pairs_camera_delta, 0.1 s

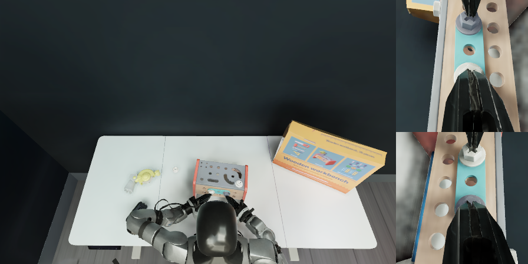R 134 299 1066, -62 -52 58, -6 -71 -70, 0. L 52 291 1075, 84 -39 38, 1 71 70, 0. Camera 1172, -2 -57 -82

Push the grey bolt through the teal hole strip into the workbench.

R: position x=+0 y=-3 z=+2 rotation rx=+0.3 ry=+0.0 rz=+0.1 | L: position x=+1 y=-4 z=+1 rotation rx=+0.1 ry=+0.0 rz=-0.2
